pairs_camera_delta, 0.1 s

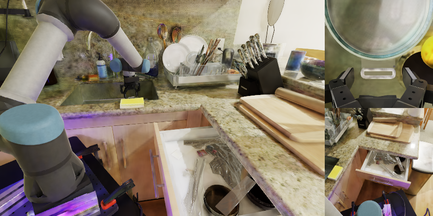R -222 -84 1143, 0 88 47, -91 19 -38, 70. Camera 513, 0 -89 -46

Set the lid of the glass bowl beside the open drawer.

position x=+2 y=+2 z=-1 rotation rx=-0.2 ry=+0.0 rz=+0.1
